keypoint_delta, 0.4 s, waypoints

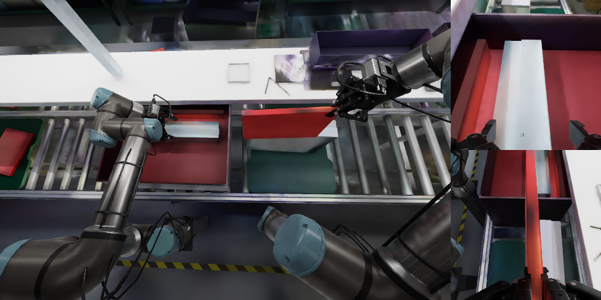R 286 486 265, -42 91 3, 3 -2 100, 13. L -271 751 337, 57 82 -2, -4 0 -100, 88. Camera 1039, -5 95 29, 100 5 0

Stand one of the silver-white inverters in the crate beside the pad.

R500500500500499513499500487 L487457475501500500501499500
